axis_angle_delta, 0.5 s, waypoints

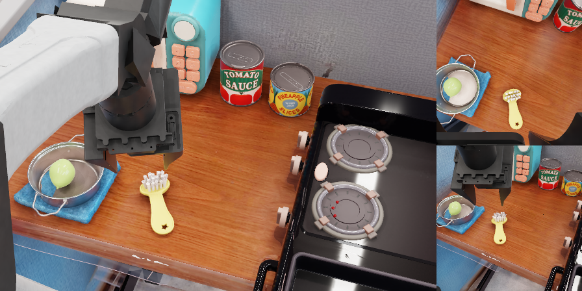R 243 29 115, 43 17 -89, 39 -92 1, 57. Camera -166 -204 659, 64 21 -74, 31 -95 0

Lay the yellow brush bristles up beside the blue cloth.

done
